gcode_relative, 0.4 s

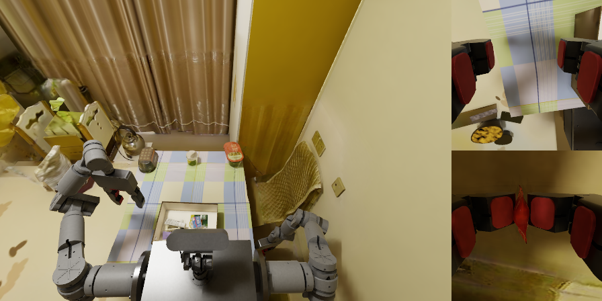R 310 -394 43, 4 1 -100, 25 -97 0, 2. L 400 429 668, -1 0 -100, -20 -98 0, 106. Camera -122 -49 1695, 66 -4 -75, -2 -100 3

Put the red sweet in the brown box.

T1 G91 G1 X0.4 Y0.9 Z0.7 A0.1 B-0.1 C-0.1 S0.0
T2 G91 G1 X0.0 Y0.0 Z0.0 A0.0 B0.0 C0.0 S106.0
